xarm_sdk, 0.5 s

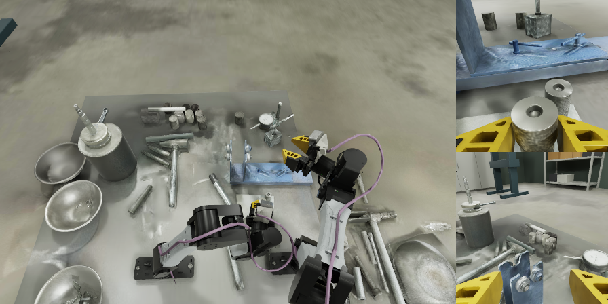R 272 -187 324, 66 75 -1, 75 -66 -1, 50. L 207 -121 46, 96 -20 -17, -21 -98 -2, 29. Camera -178 14 958, 57 -1 -82, -3 -100 -1
right.set_servo_cartesian([271.8, -186.8, 324.5, -129.3, -89.5, -2.0])
right.set_gripper_position(454)
left.set_servo_cartesian([207.0, -120.9, 45.6, -173.1, -80.2, -18.9])
left.set_gripper_position(259)

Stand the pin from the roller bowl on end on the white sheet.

right.set_servo_cartesian([271.9, -186.8, 324.7, -137.9, -89.6, 6.6])
left.set_servo_cartesian([208.0, -120.2, 31.0, -172.6, -80.0, -19.4])
left.set_gripper_position(147)
